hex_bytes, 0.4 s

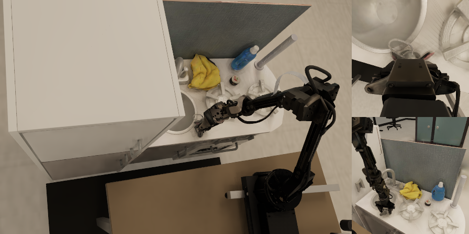R 375 817 257, 1 100 -1, 87 0 50, 41. Camera 850, 30 90 31, 95 -32 0

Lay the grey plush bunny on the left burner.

8077F77FD80480E7F7FFF
